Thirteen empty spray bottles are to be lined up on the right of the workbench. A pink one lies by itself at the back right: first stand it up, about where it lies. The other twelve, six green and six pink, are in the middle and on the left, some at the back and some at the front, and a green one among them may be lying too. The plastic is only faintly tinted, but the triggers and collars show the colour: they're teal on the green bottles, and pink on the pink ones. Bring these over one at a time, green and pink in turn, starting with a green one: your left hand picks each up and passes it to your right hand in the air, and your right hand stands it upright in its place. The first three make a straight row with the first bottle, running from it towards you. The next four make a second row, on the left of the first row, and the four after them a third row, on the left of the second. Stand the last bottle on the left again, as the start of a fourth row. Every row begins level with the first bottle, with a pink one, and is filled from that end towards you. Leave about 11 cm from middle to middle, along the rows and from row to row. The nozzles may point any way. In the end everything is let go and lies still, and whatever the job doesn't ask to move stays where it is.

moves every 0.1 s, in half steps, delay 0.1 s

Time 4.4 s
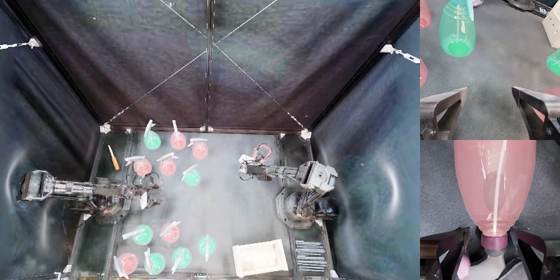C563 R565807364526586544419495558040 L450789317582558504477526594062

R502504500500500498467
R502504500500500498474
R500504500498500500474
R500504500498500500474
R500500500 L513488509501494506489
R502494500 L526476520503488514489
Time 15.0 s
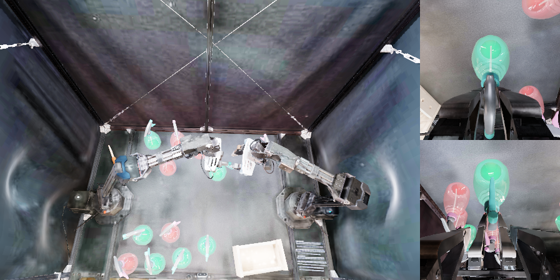C563 R527743344451586511521499598045 L515758346524597495481500402015

R496498501 L497474497
R496498501 L497474497
R496498501 L497474497
R496498501 L497474497
R494498501 L498474499
R496498501 L497474497
R494498501 L497472497
R490512502500500502500 L498474499
R485522506503502503500 L497474497
R479538507 L497474497
R475546506503502503500 L497474497
R475544506 L497474497
R475540506 L497474497
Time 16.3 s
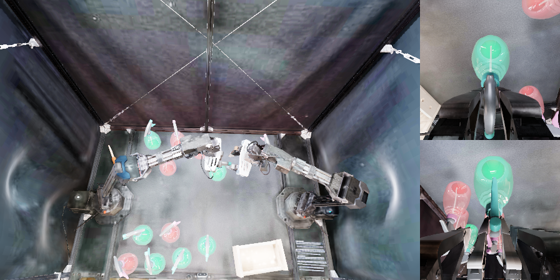C563 R523750346448585513522498598045 L515757346525597495481500402015

R481530505 L498478499
R486524501 L500488500
R492512500500500500460 L500488500
R496508501500500500460 L500488500
R498506499500500500468 L500488500
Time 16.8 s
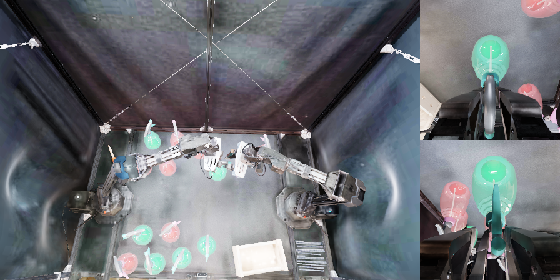C563 R520754345448584513522498598012 L514756347525597496481501402015

R499504504502500500488 L501490496
R501502506502500500491 L501490496
R502504508502502500491 L501490496
R502504508500502500491 L501490496
R501502506 L502490493500500498519
R502502508 L501490496500500498519
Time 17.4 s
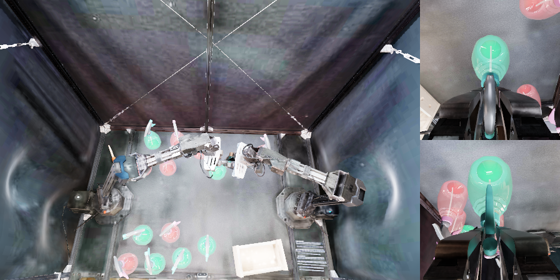C563 R520754345448584513522498598010 L514756347525597496481501402017

R501502506 L501490496500500498516
R501502506 L501492498
R501502506 L502492500
R501500506 L502492500
R501500506 L500494500
